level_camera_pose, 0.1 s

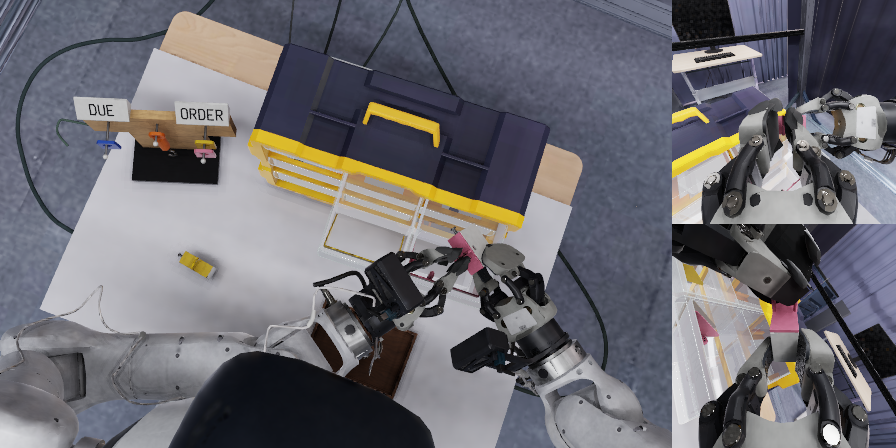R 192 1031 118, -55 1 83, 57 -73 38, 24. L 153 990 111, 83 -5 55, 55 0 -84, 3. Camera 1376, 0 99 15, 100 0 0
R548758279445501583557427538024 L538748278583495555555500416003

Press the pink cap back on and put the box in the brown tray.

R548758280445501583556427538000 L539749278584495555555500416000
